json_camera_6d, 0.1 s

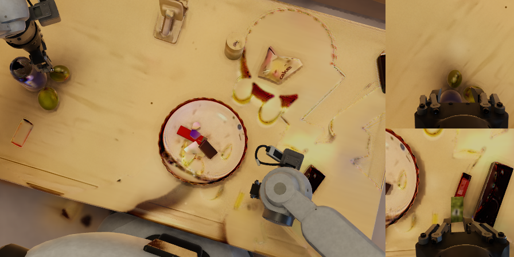R 179 165 1179, 4 16 99, 94 32 -9, 23. L -355 -169 1173, 0 18 98, 35 92 -17, 59. Camera 1266, 0 -18 -98
{"right": {"position": [0.179, 0.165, 1.179], "rotation": [0.326, -0.935, 0.139, 0.945, 0.316, -0.087], "gripper": 0.023}, "left": {"position": [-0.355, -0.169, 1.173], "rotation": [0.939, -0.340, 0.061, 0.345, 0.923, -0.167], "gripper": 0.059}}

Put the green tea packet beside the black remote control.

{"right": {"position": [0.239, 0.196, 1.179], "rotation": [0.216, -0.953, 0.213, 0.976, 0.208, -0.062], "gripper": 0.000}, "left": {"position": [-0.355, -0.169, 1.173], "rotation": [0.939, -0.339, 0.061, 0.345, 0.923, -0.169], "gripper": 0.060}}
